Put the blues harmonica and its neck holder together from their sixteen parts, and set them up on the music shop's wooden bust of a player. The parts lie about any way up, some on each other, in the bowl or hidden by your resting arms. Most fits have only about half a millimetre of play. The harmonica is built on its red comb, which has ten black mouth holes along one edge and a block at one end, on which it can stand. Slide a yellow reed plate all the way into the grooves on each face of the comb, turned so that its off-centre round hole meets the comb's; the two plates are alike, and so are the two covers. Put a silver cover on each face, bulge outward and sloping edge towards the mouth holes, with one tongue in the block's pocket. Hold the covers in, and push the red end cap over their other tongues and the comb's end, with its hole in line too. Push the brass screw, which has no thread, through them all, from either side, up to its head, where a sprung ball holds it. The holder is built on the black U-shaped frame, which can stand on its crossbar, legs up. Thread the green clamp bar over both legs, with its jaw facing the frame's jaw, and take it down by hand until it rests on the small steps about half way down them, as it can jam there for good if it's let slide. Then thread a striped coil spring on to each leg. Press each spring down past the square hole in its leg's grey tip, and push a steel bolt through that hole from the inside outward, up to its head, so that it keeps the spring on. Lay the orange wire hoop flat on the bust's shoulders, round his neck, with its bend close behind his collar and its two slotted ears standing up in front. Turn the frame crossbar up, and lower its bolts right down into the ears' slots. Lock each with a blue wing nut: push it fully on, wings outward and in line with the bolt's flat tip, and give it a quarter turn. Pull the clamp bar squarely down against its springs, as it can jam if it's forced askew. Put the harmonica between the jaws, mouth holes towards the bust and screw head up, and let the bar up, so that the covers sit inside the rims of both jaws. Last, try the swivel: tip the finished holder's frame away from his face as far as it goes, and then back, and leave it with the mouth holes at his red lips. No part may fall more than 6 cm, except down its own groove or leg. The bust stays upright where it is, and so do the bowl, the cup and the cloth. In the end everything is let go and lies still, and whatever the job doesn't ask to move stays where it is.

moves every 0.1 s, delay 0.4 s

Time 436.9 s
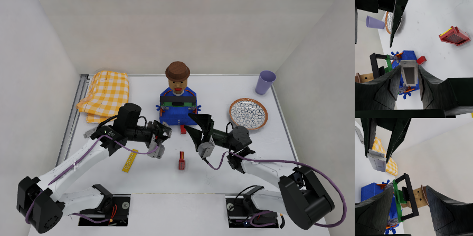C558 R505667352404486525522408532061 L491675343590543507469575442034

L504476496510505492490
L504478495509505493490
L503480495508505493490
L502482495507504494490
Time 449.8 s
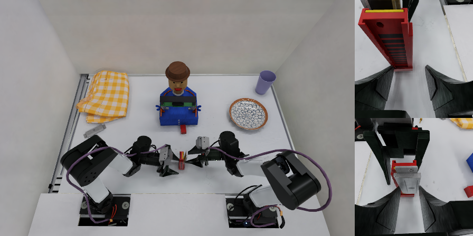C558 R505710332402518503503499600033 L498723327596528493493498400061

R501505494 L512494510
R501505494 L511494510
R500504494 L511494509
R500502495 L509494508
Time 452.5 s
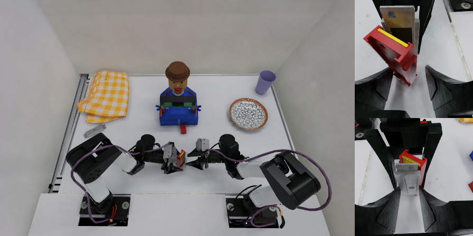C558 R505712330402519505505501600034 L503721330596526495495501400062

L499501499500500500460
L499501499500500500460
hold
hold
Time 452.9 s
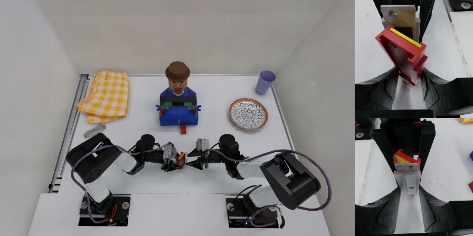C558 R505712330402519505505501600034 L503721330596526495495501400041

hold
hold
R503499501 L500498503499497500490
R507499502 L501496508500494500490
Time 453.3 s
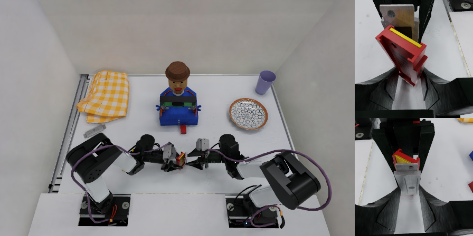C558 R505712330402519505506501600034 L503721330597525495495501400041

R511499501 L501494511500489500490
R512499498 L501491514501484499490
R512497494501497501490 L500491515502479499490
R511498491500496501490 L499492516502475499490
R508500489500496501490 L499492515502472499490
R504500489499496501490 L498493516501471499490
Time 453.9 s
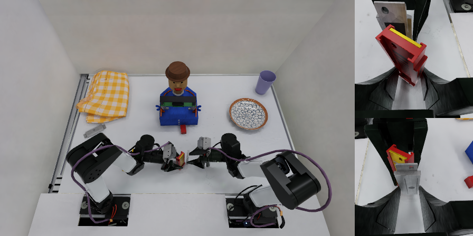C558 R507713333402520509509501600034 L503721330597525497498499400041

R501501489499496501490 L496493515500470499490
R500499491500496501490 L495494516500469499490
R500499492500496501490 L495495513500470499490
R500499492500496501490 L495496511500472499490
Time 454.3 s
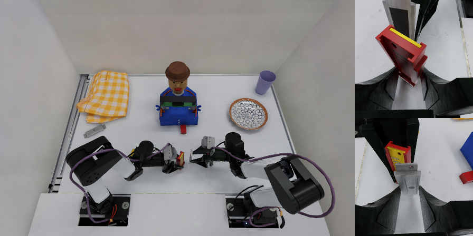C558 R511712333402519510510500600034 L503721331596526514515500401041

R500499493500497501490 L496496510500475499490
R500499495 L496496508500478499490
R500499498 L498494506501483499490
L500493504501487498490
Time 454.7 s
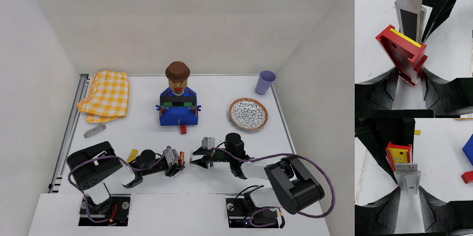C558 R511713332402519508508501600034 L503721331590526534535500406041

L499494504501490498490
L499496505501493498490
L499499505501494499490
L498501505501495500490
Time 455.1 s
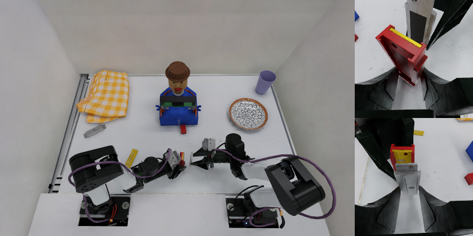C558 R511712330402518506506501600034 L504721330584526547549500413041

L498501504501495500490
L498501504501496500490
L498501503500496501490
L498501503500496501490
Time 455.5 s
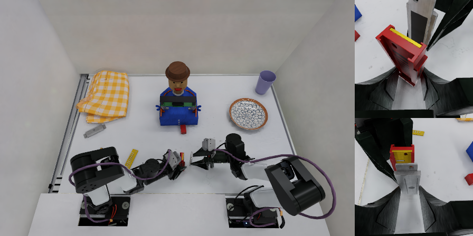C558 R511712330402518506506501600034 L504721330583526550552500414041

L498501503500496501490
L498501503500496501490
L498501503500497501490
L498501503
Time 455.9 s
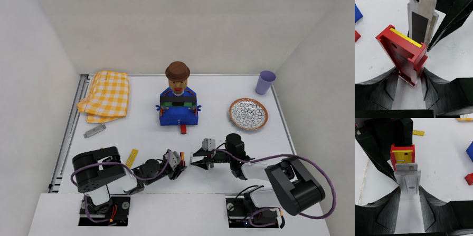C558 R511712330402518506506501600034 L504721330583525551552499415041

L498501503
L498501502
L499501502
L499501502
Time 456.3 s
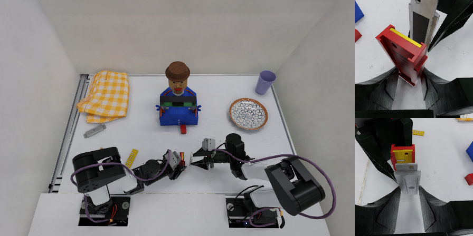C558 R511712330402518506506501600034 L504721331582525552554499416041

L499501502
hold
hold
L500501500500500501526
L500500500500500501526
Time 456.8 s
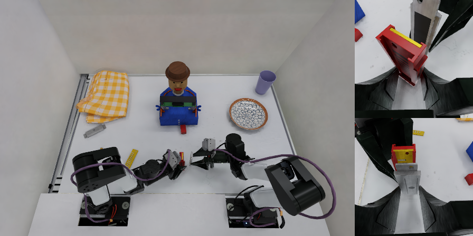C558 R511712330402518506506501600034 L503721331581525553555499416041

L500500500500500501525
L504492500502501497500
L507485501503501494500
L508484501503501494500
L507484502503501494500
